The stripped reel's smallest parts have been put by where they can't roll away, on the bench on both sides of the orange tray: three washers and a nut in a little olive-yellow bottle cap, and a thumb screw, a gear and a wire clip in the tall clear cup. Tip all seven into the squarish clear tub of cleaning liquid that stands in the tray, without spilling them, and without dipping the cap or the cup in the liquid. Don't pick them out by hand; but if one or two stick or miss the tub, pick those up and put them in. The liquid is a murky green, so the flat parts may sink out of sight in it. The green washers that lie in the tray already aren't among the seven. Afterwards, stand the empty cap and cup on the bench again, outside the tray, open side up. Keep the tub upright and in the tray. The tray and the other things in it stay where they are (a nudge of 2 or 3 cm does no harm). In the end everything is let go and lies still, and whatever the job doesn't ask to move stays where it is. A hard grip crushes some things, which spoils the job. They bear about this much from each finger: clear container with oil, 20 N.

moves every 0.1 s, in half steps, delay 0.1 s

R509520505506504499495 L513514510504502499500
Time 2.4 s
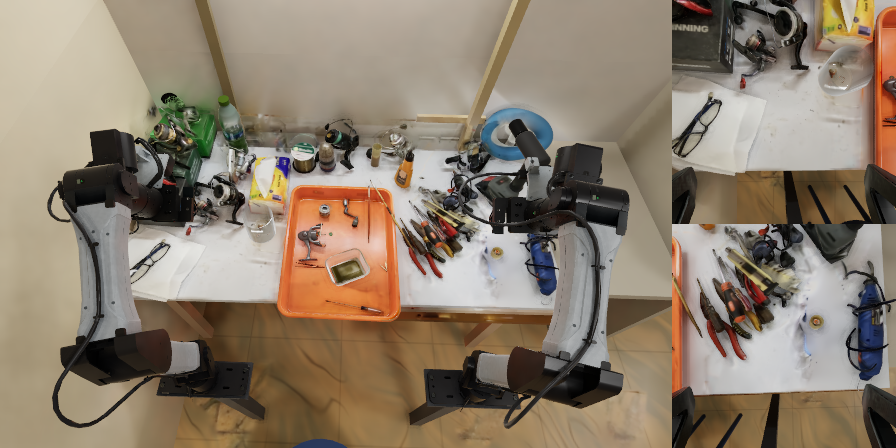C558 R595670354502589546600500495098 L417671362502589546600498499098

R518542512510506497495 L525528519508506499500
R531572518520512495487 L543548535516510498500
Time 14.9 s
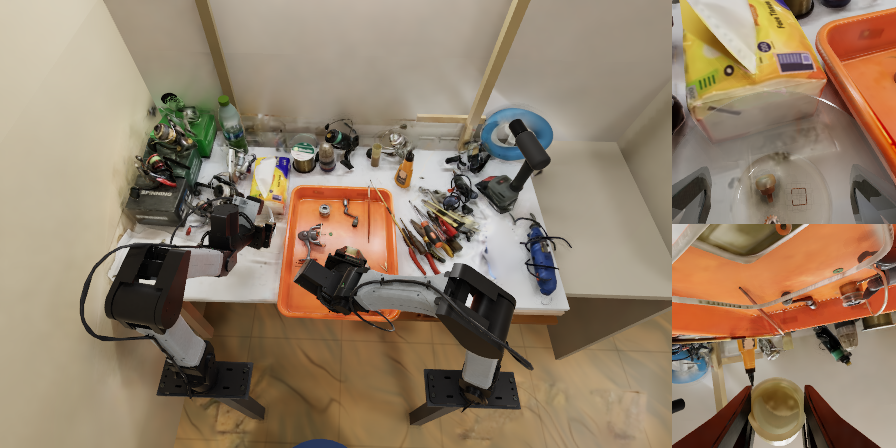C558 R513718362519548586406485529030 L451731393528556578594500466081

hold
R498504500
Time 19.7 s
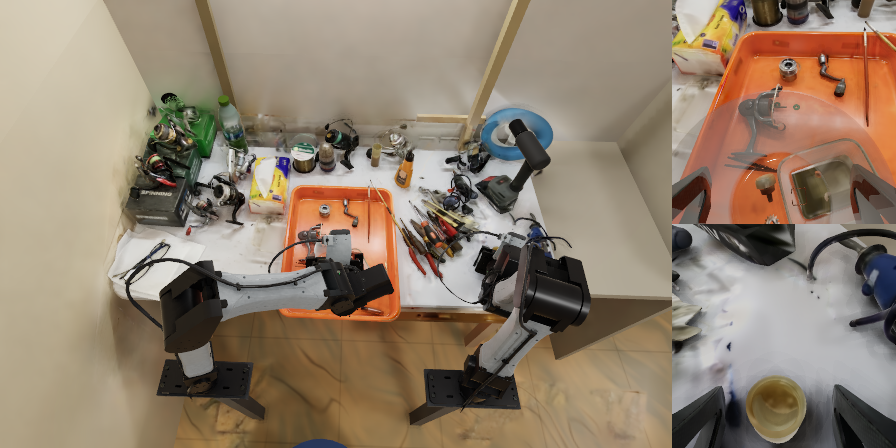C558 R617742375534552579592500461063 L500708356486554583598517506081

L489492554486568609500
L493492551485576617500
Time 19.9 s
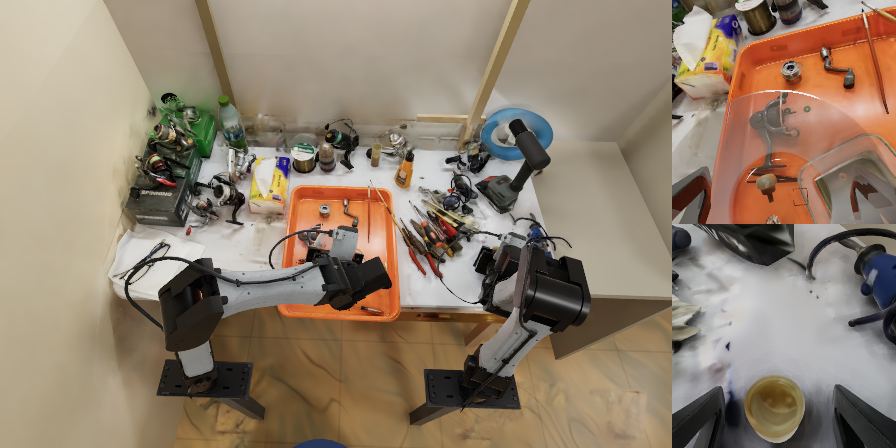C558 R617742374534552579592500461063 L498708360484553583591541491081

R497484496 L496502543486578621500
R497468492 L497510541484580623500
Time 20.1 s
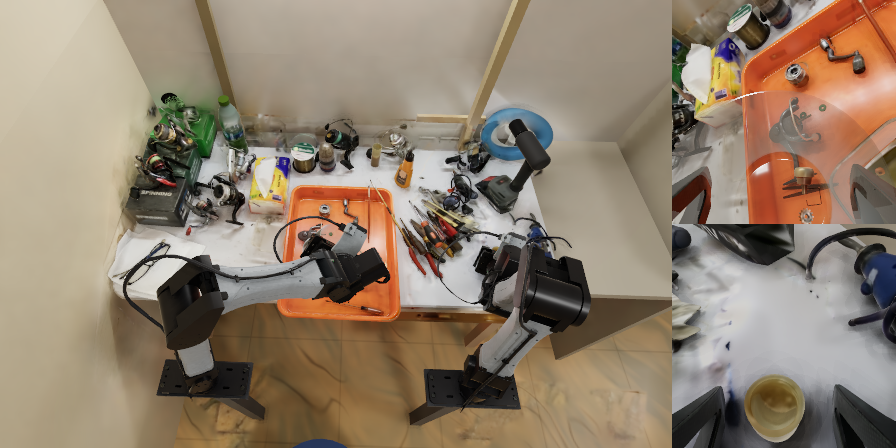C558 R617742374534552579592500461063 L497708363484553583577559477081

R491436479 L500518534484578623500
R485412466 L504522534486578621500
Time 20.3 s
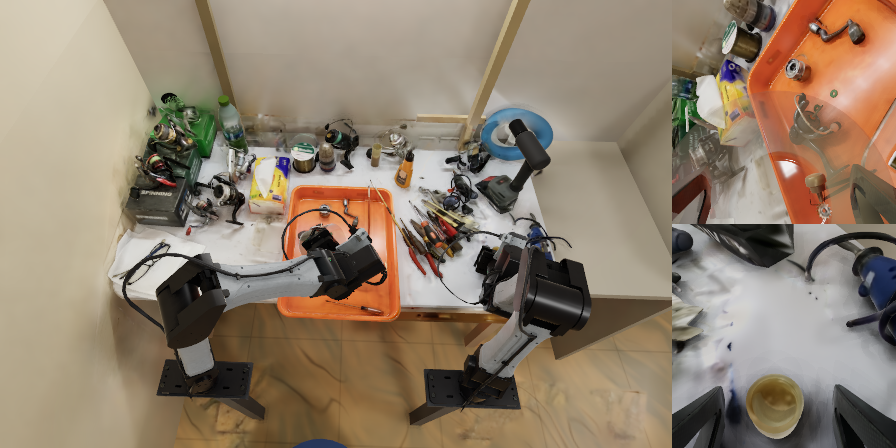C558 R617737374534550579592500461063 L496710365484552584541581458081

R477418451 L513530524487574617500
R474444439488500504500 L521538519487570615500
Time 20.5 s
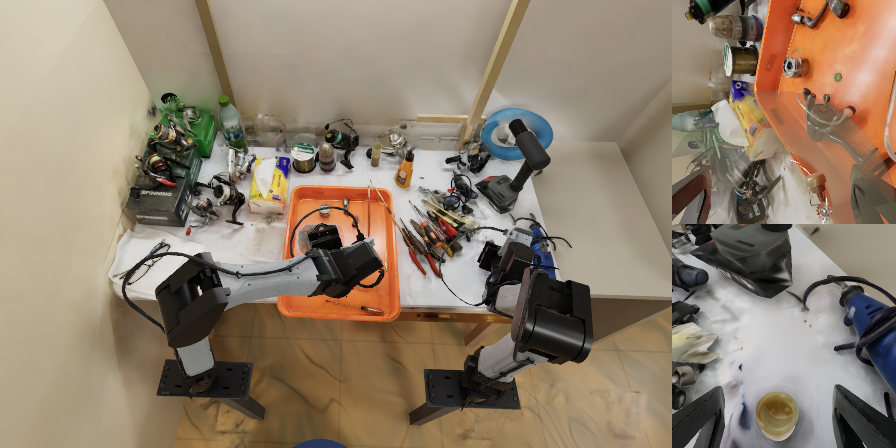C558 R616725372535544583592500461063 L496712367485551585507586450081

R479496446481500507500 L528536514489560602500
R485528462477500509500 L532534510492554590500
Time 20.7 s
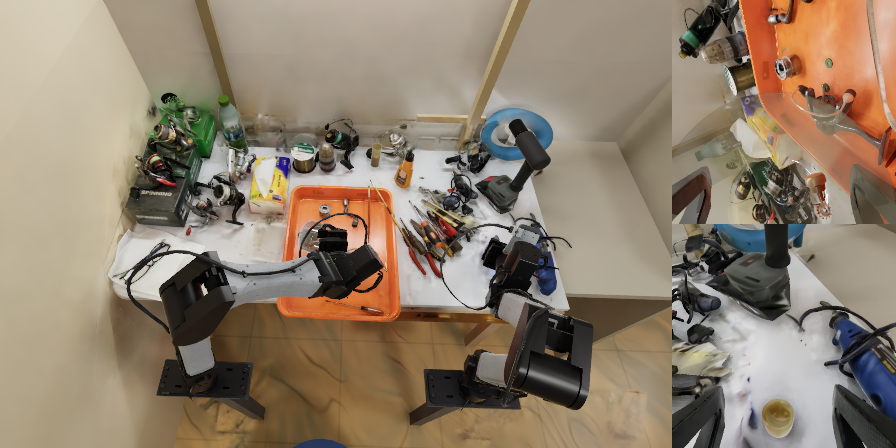C558 R615719369535543583592500461063 L497715368484550585475582448081

R491542475479500509500 L531520504494548579500
R494532483485500506500 L530504500495544573500
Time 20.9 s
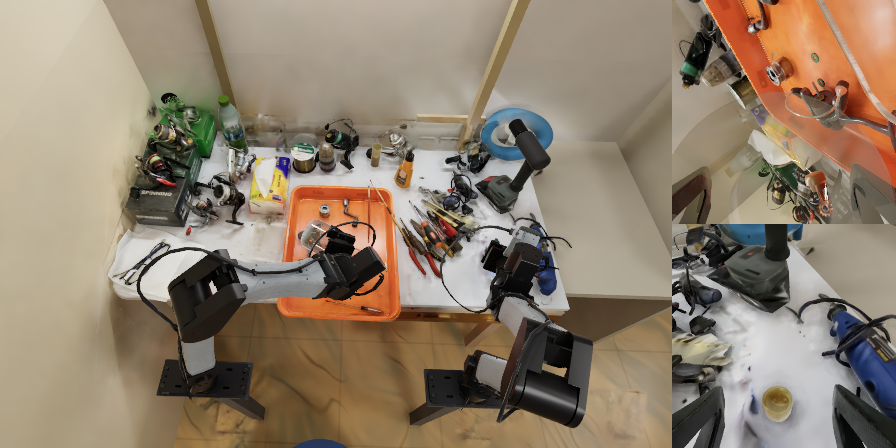C558 R614722367534548581592500461063 L498718368483548586452572450081

R494518489490500503500 L530492496497542571500
R495514493492500503500 L530486496497540571500
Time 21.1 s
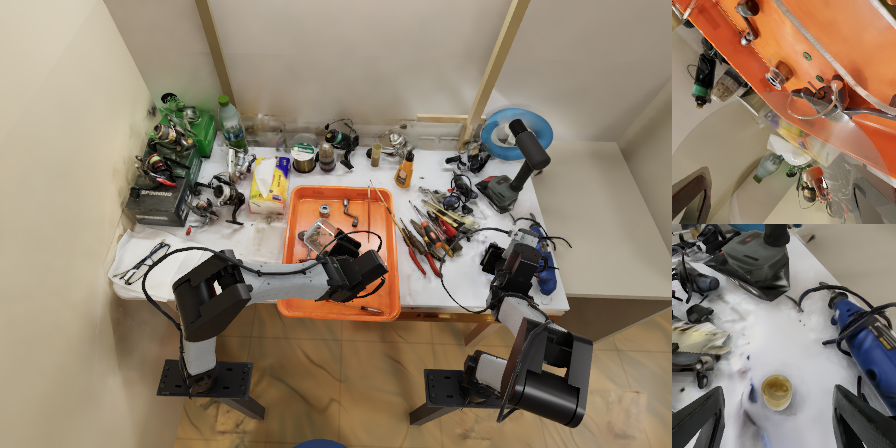C558 R614723366534550580592500461063 L499718368484547587438564454081

R497508494 L530480498497538569500
L530476498497536569500
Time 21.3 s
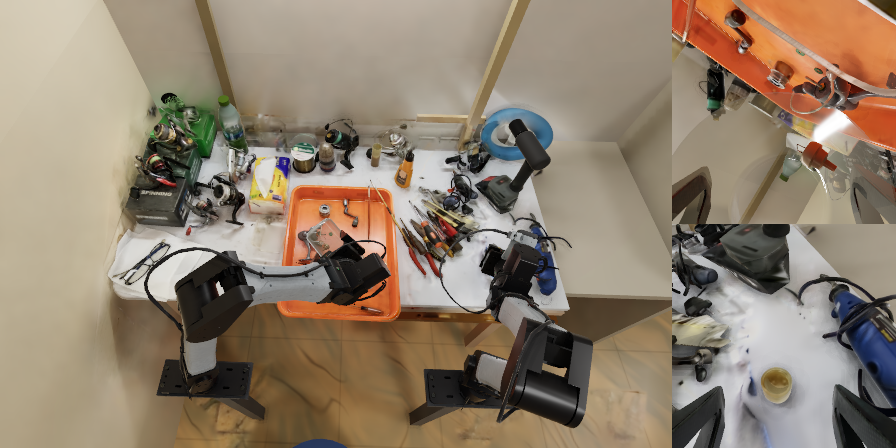C558 R613725365533552578592500461063 L501717367484545588420547462081

L524482499496532563500
R500494502 L518488498495528557500
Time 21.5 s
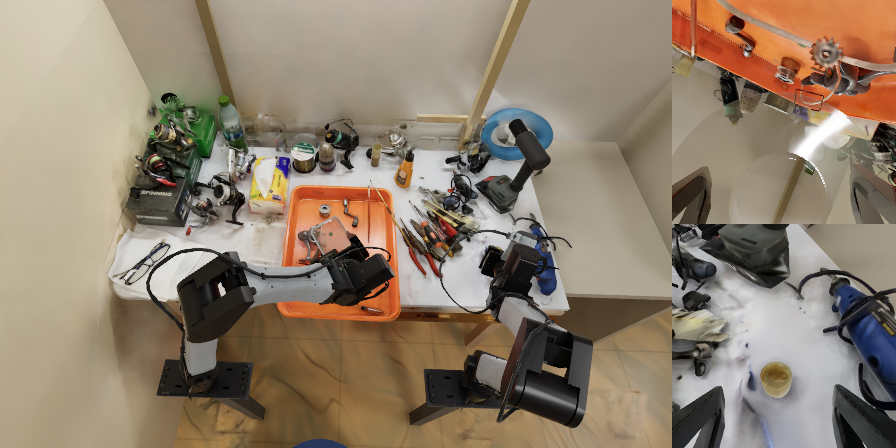C558 R613725365533553578592500461063 L502715367484543589413537467081

R500492502 L512496498497518539500
R501492504 L510500501497512523500
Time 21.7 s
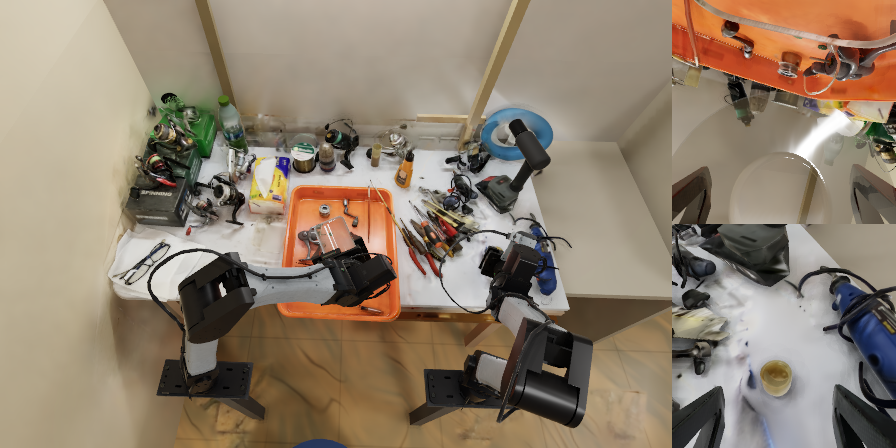C558 R613725365533553578592500461063 L503714366484541590406522473081

R501492504 L510500503497506508500
R501492504 L510500503
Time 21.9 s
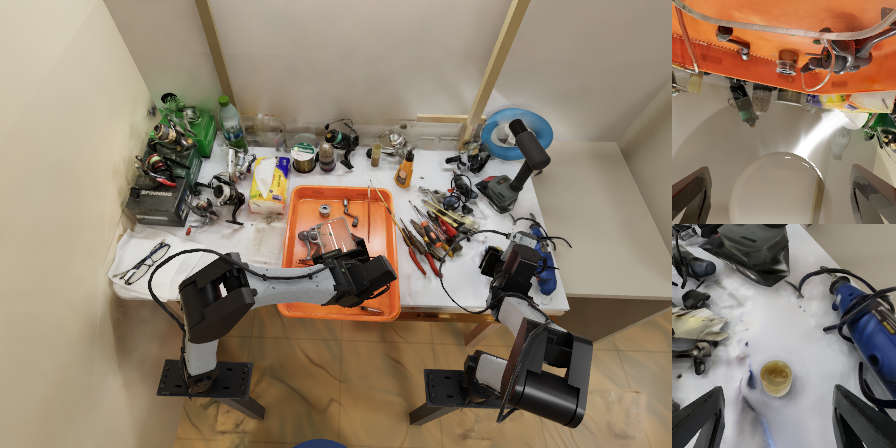C558 R613725365533553578592500461063 L503714366484541590405517475081

R501492504 L510500503
R501494504 L510502503
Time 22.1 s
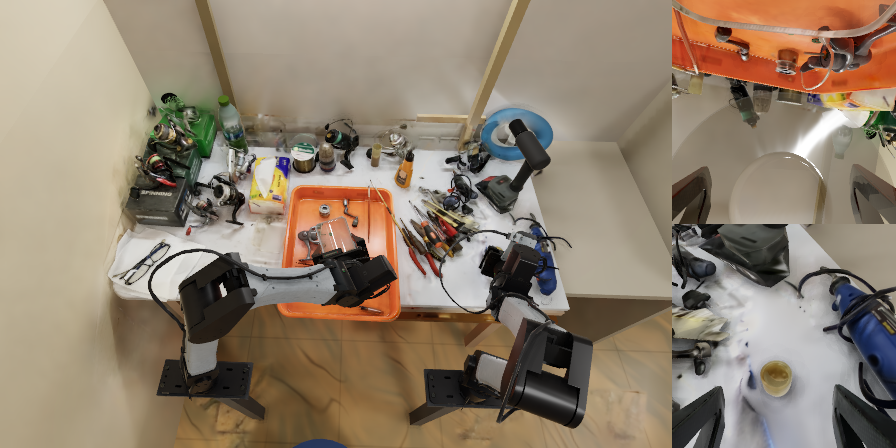C558 R613725365533553578592500461063 L503714366484541590405517475081

R501494504 L508502501
R500496502 L506504501
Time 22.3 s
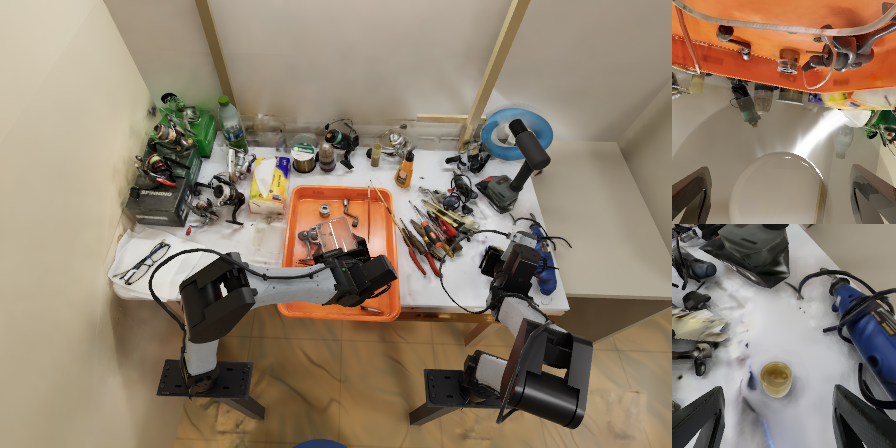C558 R613725365533553578592500461063 L503714367484541590405517475081

R500496502 L506502499
R500496502 L506502499
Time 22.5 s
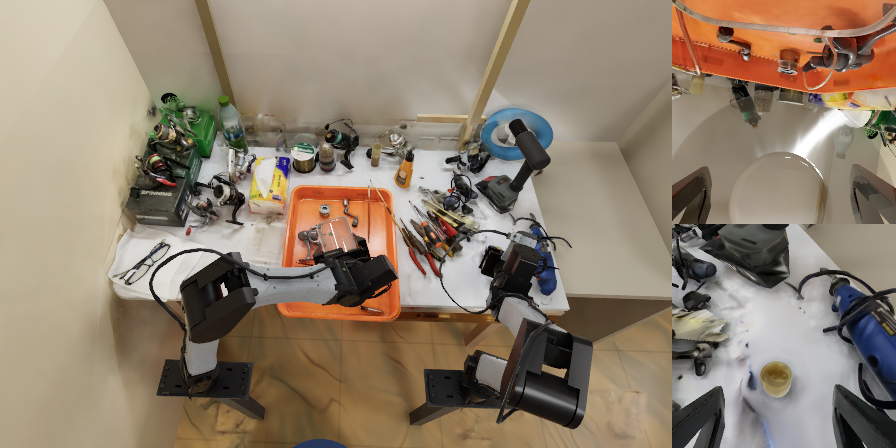C558 R613725365533553578592500461063 L503714367484541590405517475081

R500496502 L504502499
R500496502 L504502499
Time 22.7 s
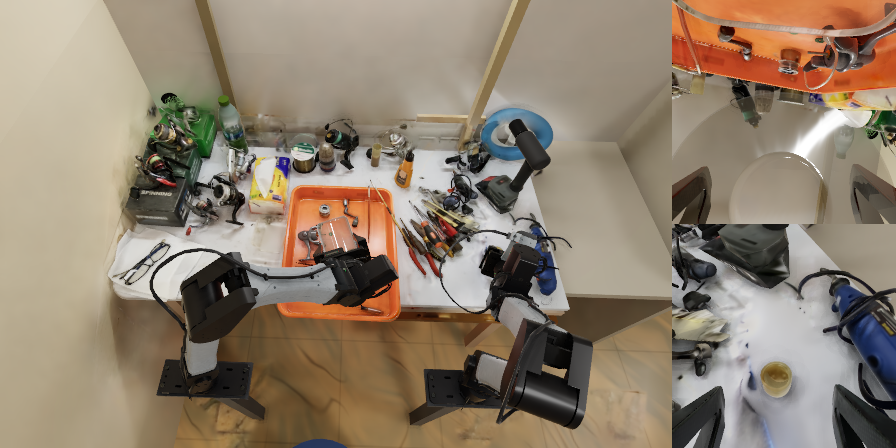C558 R613725365533553578592500461063 L504714367484541590405517475081

R500496502 L502504500
R500496502
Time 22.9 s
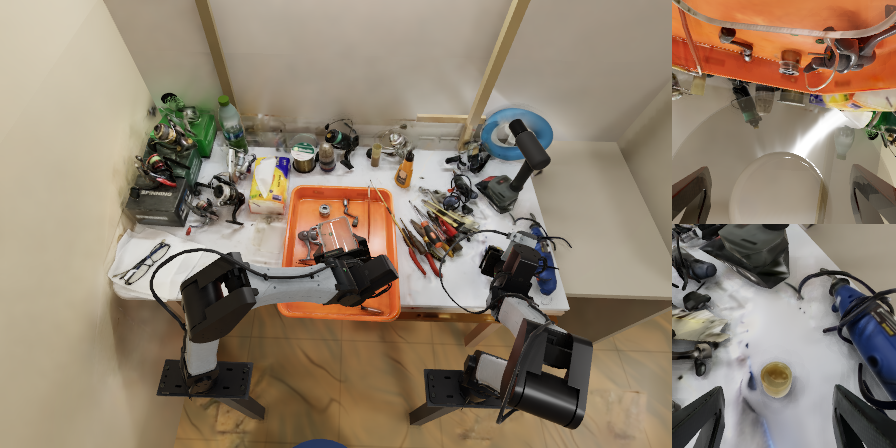C558 R613725365533553578592500461063 L504714367484542590405517475081

hold
hold
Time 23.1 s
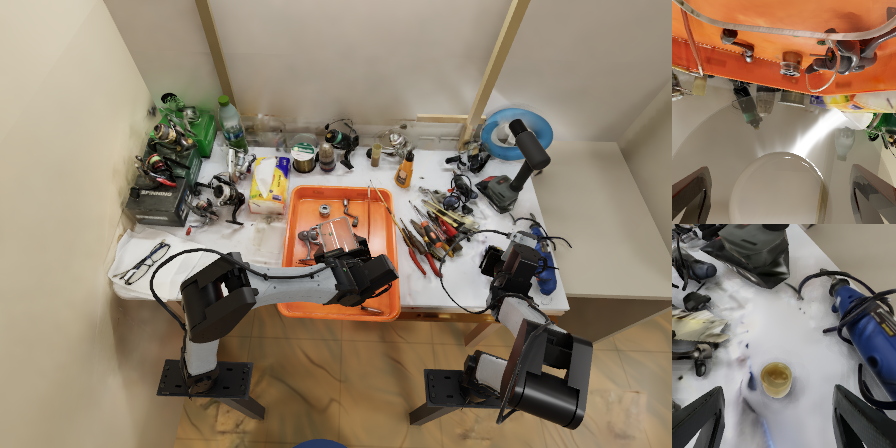C558 R613725365533553578592500461063 L504714367485542589405518475081

hold
hold
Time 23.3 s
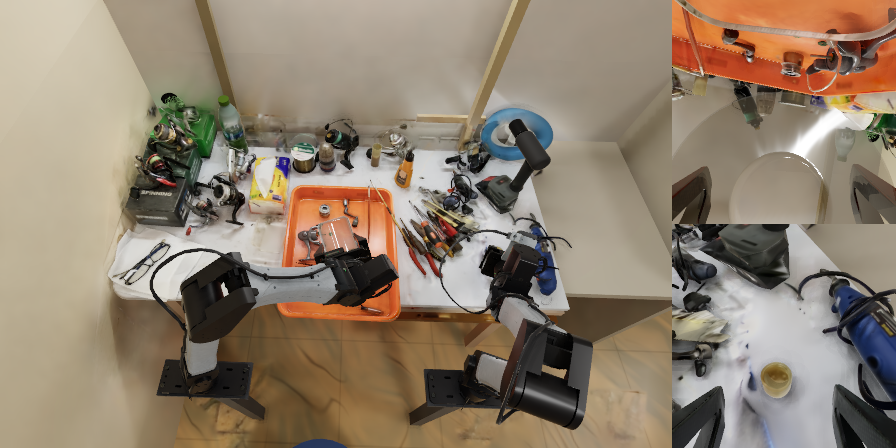C558 R613725365533553578592500461063 L504714367485542589405518476081

L489498506503494479500
L479494509504488457500
L452486520505478419500
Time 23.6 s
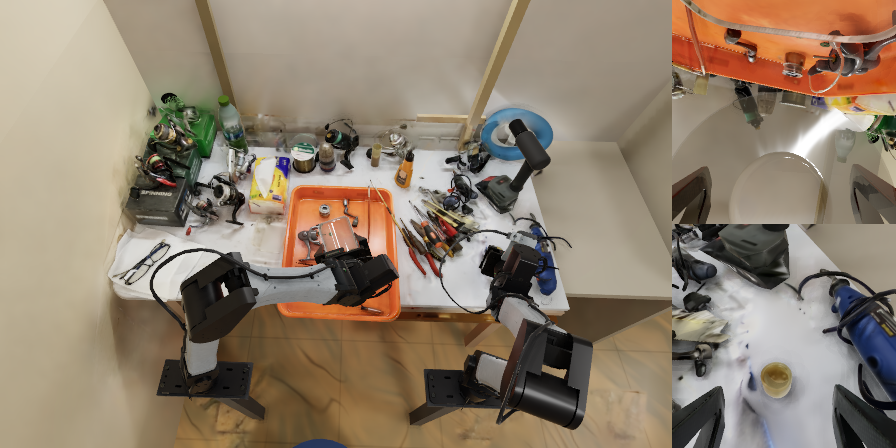C558 R613725365533553578592500461063 L504716366486543589406522475081

L430468535507468386500
L408452554506458360500
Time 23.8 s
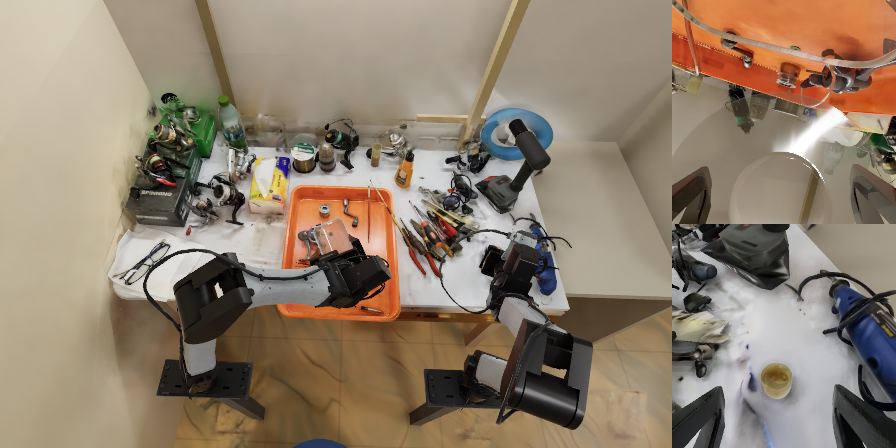C558 R613724365533552578592500461063 L497716368488545588414540468081

L405448563506454344500
L404460565501452337500
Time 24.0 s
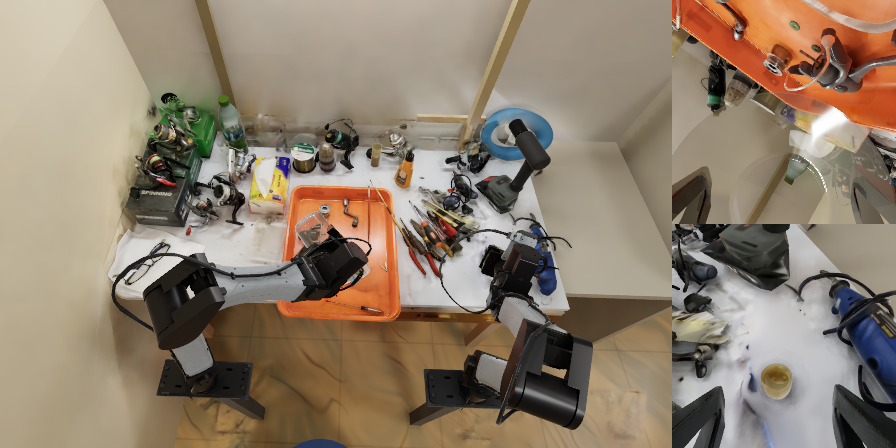C558 R613724365533552578592500461063 L487713373492547588438567458081

L407470563497452335500
L415480560491452336500
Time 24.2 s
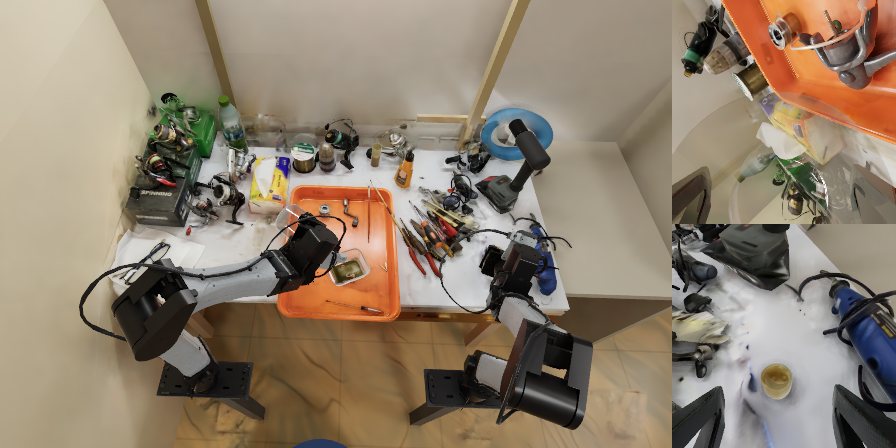C558 R613724365533552578592500461063 L476712378496550587474583451081

L423486557486454334500
L436496549481452337500
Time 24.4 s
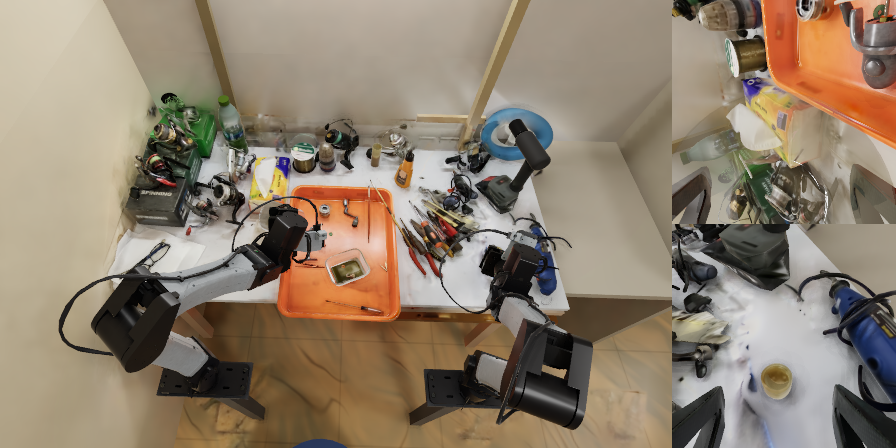C558 R613724365533552578592500461063 L469712382500552585504585448081

L445504543477452338500
L462514533473450340500
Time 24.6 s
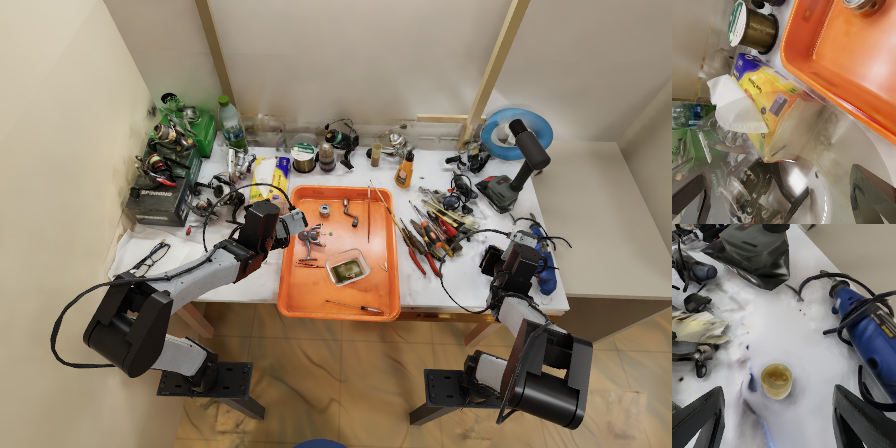C558 R613724365533552578592500461063 L458714388507556583552569449081

L471522528467448341500
L483544520471460373500
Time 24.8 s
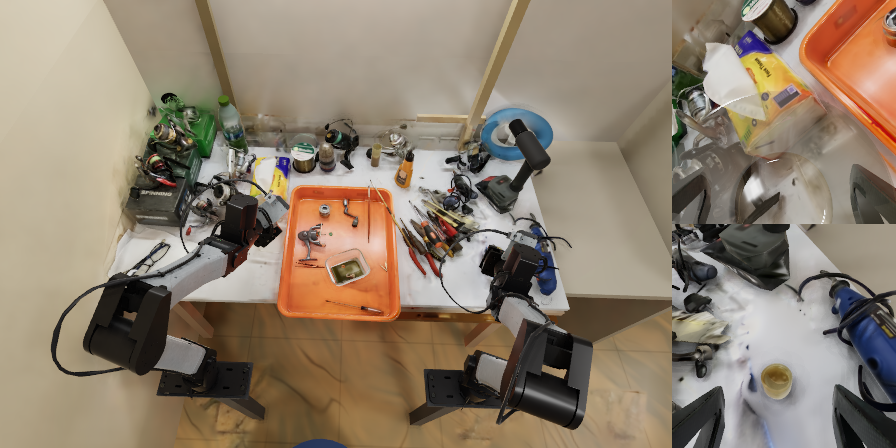C558 R613724365533552578592500461063 L453716391515557581580541456081

L488562518477472404500
L501564508490486441500
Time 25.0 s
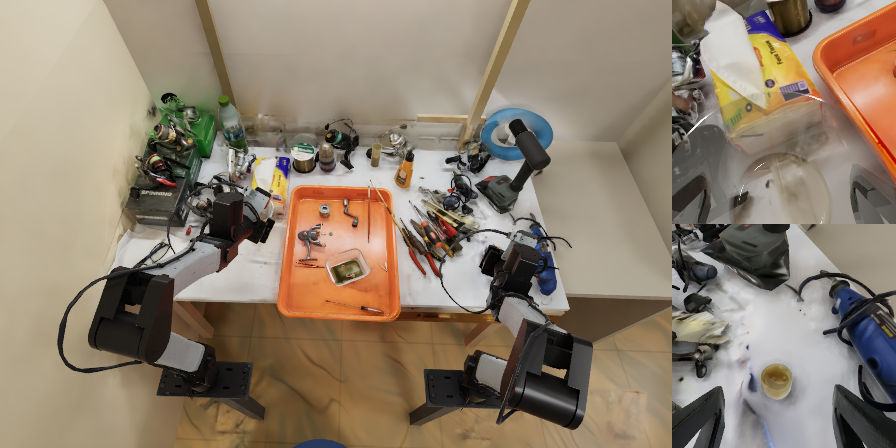C558 R613724365533552578592500461063 L450723392521560577592515464081

L509552509501496464500
L511522511509500479500
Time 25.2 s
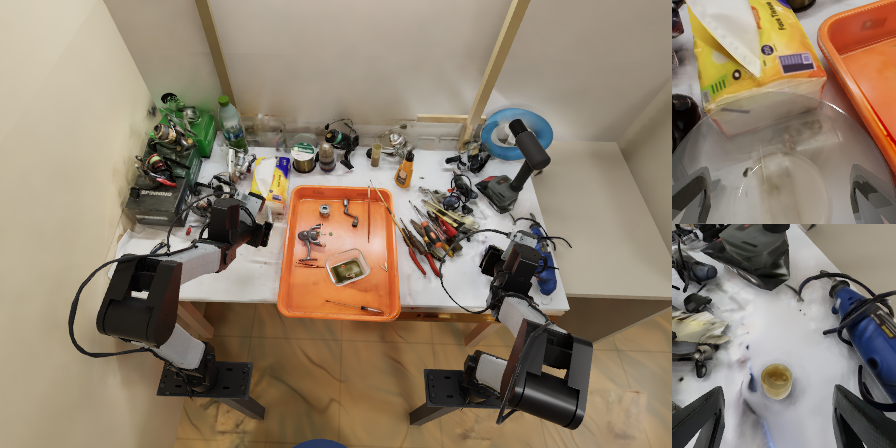C558 R613724365533552578592500461063 L450729392524562575594506466081

L508502515514500484500
L503502504507500491500
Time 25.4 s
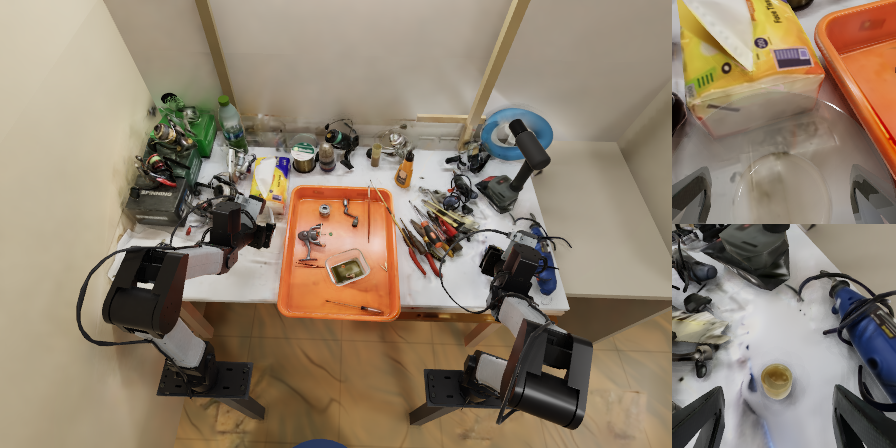C558 R613724365533552578592500461063 L451731393527558577594502466081

L500502500505500493500
hold
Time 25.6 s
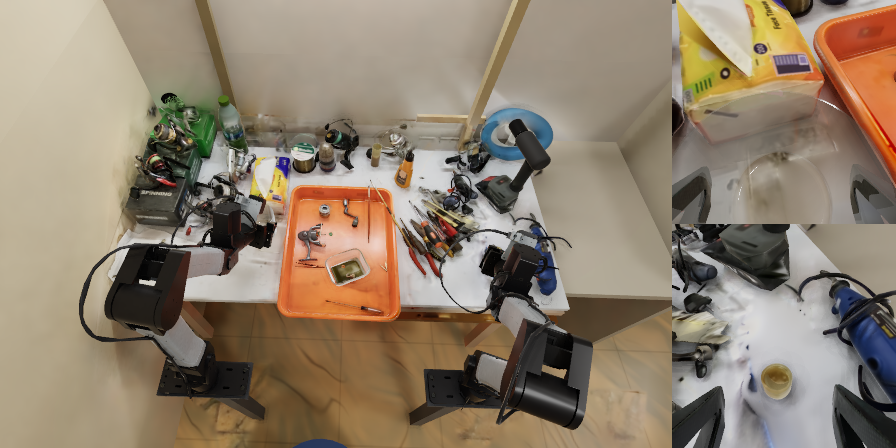C558 R613724365533552578592500461063 L452731394527557578594501466081

L497500496
L497500496
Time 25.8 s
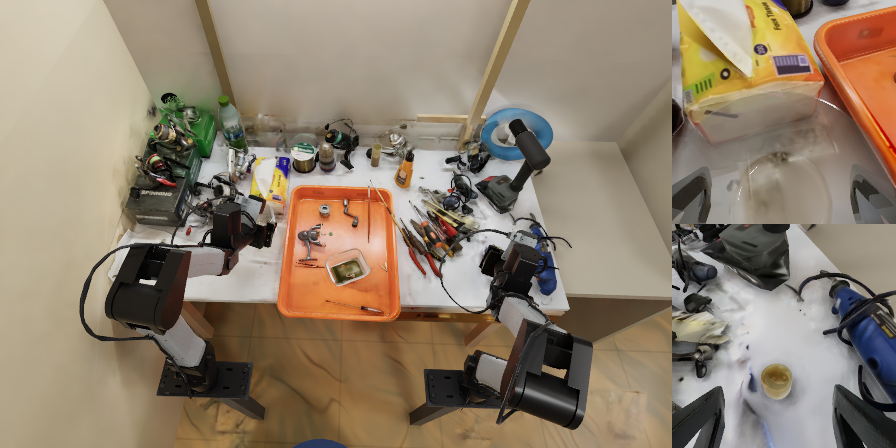C558 R613724365533552578592500461063 L452731394527557578594501466081

L497500496
L497500496
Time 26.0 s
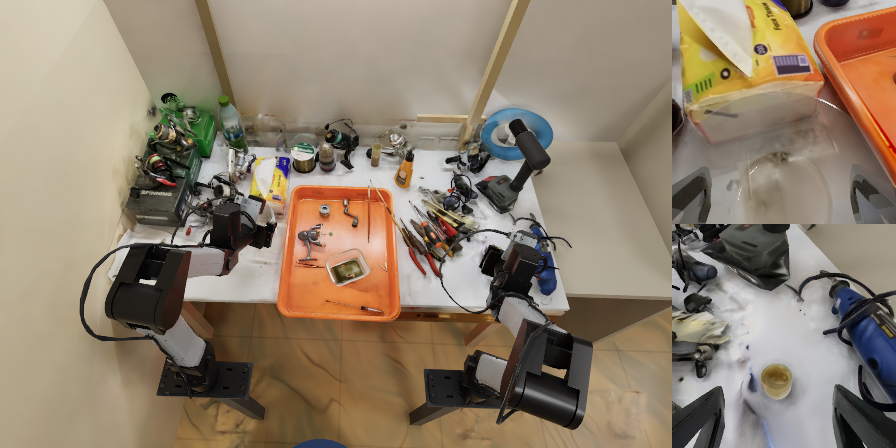C558 R613724365533552578592500461063 L451731393528556578594501466081

hold
L500500498500500498517
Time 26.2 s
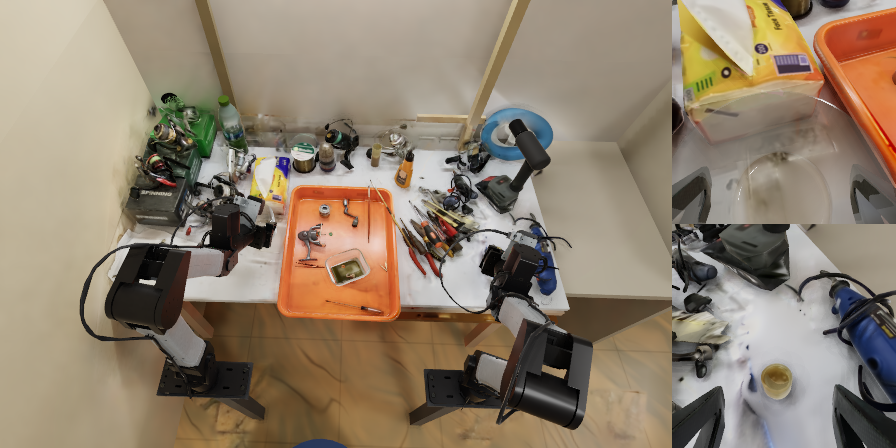C558 R613724365533552578592500461063 L451731393528556578594500466081

L500500498500500500517
L500498500500500500511
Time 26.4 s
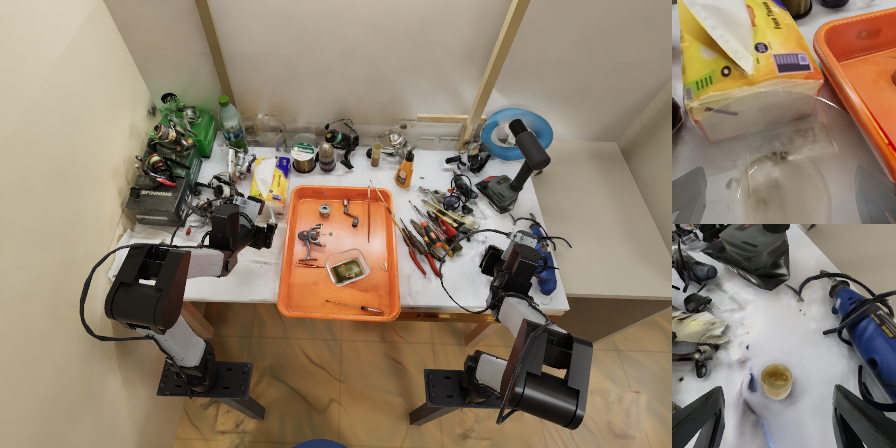C558 R613724365533552578592500461063 L451731393528556578594500466097

hold
L497488494
